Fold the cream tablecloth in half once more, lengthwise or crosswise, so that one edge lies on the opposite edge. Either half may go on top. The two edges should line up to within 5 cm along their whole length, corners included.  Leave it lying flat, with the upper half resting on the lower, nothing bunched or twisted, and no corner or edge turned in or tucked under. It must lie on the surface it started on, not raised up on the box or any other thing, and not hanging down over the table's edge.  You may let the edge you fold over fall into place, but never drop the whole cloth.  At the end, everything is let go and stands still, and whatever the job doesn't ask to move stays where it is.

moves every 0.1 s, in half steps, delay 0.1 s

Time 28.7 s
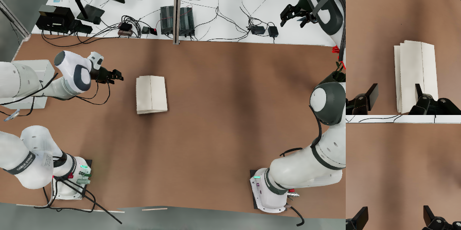C565 R632670444498599511600502498089e625627322 L420740420543585530588453505063e351621315

done
